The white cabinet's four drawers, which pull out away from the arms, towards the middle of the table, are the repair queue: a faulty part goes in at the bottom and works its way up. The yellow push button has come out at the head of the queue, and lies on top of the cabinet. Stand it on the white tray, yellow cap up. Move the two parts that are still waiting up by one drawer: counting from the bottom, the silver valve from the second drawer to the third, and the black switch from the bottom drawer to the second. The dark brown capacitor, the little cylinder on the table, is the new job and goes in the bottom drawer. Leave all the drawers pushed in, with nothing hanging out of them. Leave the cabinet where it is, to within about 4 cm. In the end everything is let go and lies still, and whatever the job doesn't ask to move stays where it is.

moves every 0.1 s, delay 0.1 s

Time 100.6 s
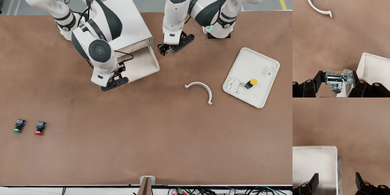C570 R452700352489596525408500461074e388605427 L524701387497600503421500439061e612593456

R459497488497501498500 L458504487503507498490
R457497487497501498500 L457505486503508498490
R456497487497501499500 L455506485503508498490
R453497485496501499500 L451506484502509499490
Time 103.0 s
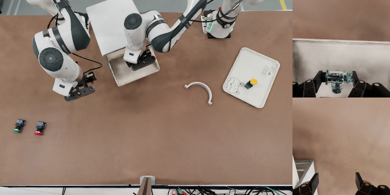C570 R420698339491598519408499461074e378600431 L486720377500600505409502458061e585613429

R503501497 L500514497
R502501497 L500512497
R502501497 L500511497
R502501497 L500510497
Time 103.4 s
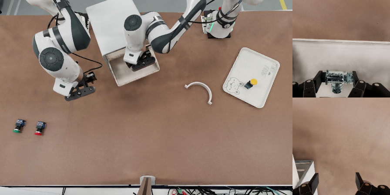C570 R420698339491598519408499461074e378600431 L486721377500600505409502458061e585614429

R502501498 L500510497
R502501498 L500510497
R502501499 L500509497
L500507497
L500503497
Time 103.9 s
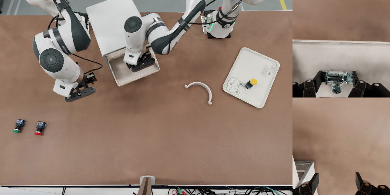C570 R421699338491598519408500461074e378600431 L486723377500600505409502459061e584614428

R501499502
R501499502
R500499502
R500499502
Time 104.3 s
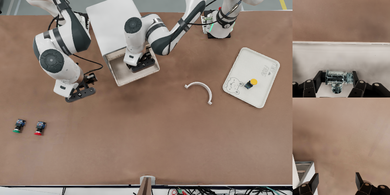C570 R421699338492598519408500462074e378601430 L486723376500600505408502460061e584615428

R499499502
R499499502
R499499502
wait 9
L500500502500500500521
L500500502500500500521
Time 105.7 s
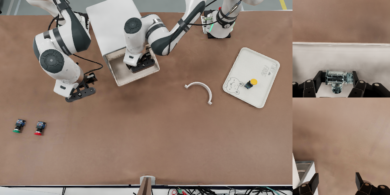C570 R421699338492598520408500462074e378601430 L486723376500600505408502460061e584615428

L500500502500500500521
L500500501500500500515
hold
L501498499
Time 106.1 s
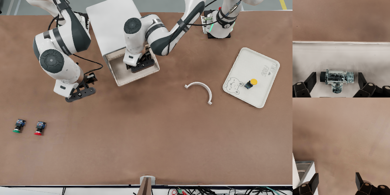C570 R421699338492598520408500462074e378601430 L486724376500600505408502460082e584615428

L501498499
L501498499
L501498499
L501498499
L501498499
L501498499
L501489500
L502480500
L505472493504500502500
L509467487508500503500
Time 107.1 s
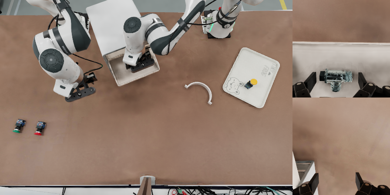C570 R421699338492598520408500462074e378600430 L485721375500600505408502460082e584615428

L514477476515500507500
L517490468520500509500
L513500472518500509500
L509510470520500510500
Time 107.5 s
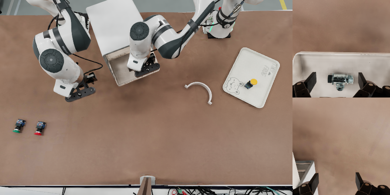C570 R421699338492598520408500462074e378600430 L490714369496599513408502460082e587614426

L504514471522500511500
L498513478519500510500
L494517481515500509500
L491520488512500508500
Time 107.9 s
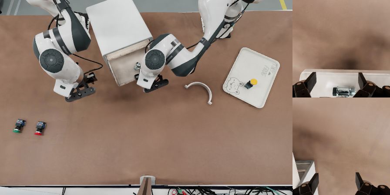C570 R421699339492598520408500462074e378600430 L497717358489594531409502460082e590621416

L488521498509500507500
L487522504507500505500
L488520507506500504500
L487517508504500504500
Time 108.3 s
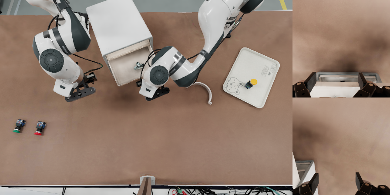C570 R421699339492598520408500462074e378600431 L497724355486592538408502460082e589628410

L482511520506500505500
L477505532507500506500
L473502543508500507500
L478501539507499506500
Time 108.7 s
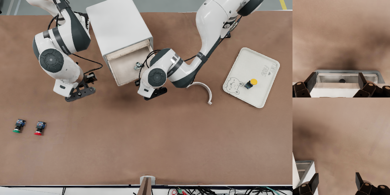C570 R421699339492598520408500462074e378600431 L494727360484590542408502461082e588630410

L479500542507499505500
L480498546508498505500
L479496552509498505500
L483495546507498504500
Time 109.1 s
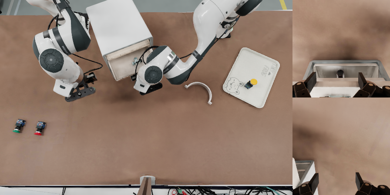C570 R421699339492598520408500462074e378600431 L488727370481586547408501461082e588629410

L483495547507498503500
L483495549507498503500
L481495553507498503500
L485496544505497502500
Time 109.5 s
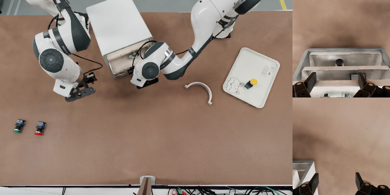C570 R421699339492598520408500462074e378600431 L482727381478582553408500462082e587628412

L488496537504497501500
L491496531503497501500
L492496529503497501500
L492496529503497501500
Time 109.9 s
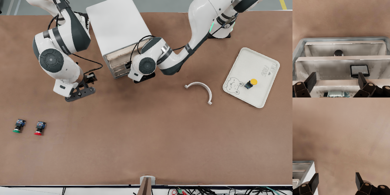C570 R421699339492598520408500462074e378600431 L479727389477580555408500462082e587627413

L493496526503497501500
L495496523502497500500
L500493512
L503490504
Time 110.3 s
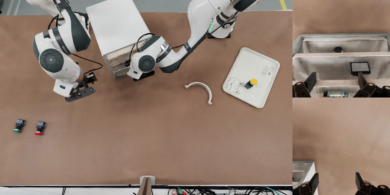C570 R421699339492598520408500462074e378600431 L478727392476580555408500461082e587626414

L510481492502498500500
L517473479503498500500
L526457467507498502500
L532446460510498504500
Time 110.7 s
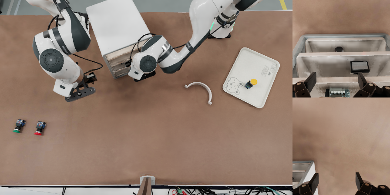C570 R421699339492598520408500462074e378600431 L480723389476580556408500461082e589625413

L528450466511499505500
L521459475509499505500
L508476490507500504500
L498488501505500503500
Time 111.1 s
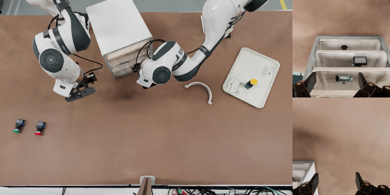C570 R421699339492598520408500462074e378600431 L490710377474575561409501460082e594624410

L493495507504500503500
L492497508503500503500
L493498507503500503500
L493498507503500503500
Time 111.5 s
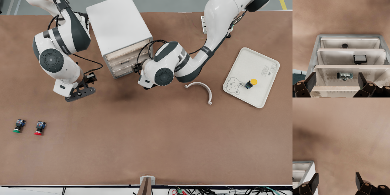C570 R421699339492598520408500462074e378600431 L491708376473574562409501460082e595624410

L495500506503500502500
L497501504
L499501502
L500500500
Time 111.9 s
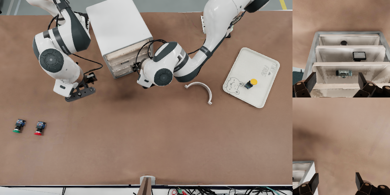C570 R421699339492598520408500462074e378600431 L489708378472572564408500460082e595625410

hold
L500498498
L500498498
L500498498
L500499499
L501499499
hold
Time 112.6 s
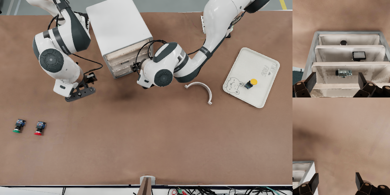C570 R421699339492598520408500462074e378600431 L489708378472572564409500460082e595625409

hold
hold
hold
hold
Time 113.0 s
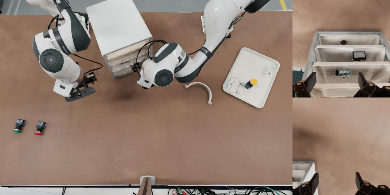C570 R421699339492598520408500462074e378600431 L489708378472571564409500460082e595625409

hold
hold
hold
hold
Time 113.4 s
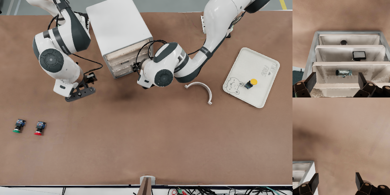C570 R421699339492598520408500462074e378600431 L489708378472571564408500460082e595625409

hold
hold
hold
hold
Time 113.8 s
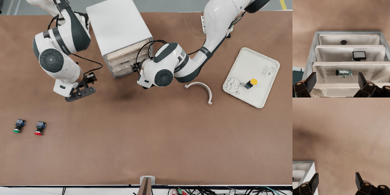C570 R421699339492598520408500462074e378600431 L489708378472571564408500460082e595625409

done
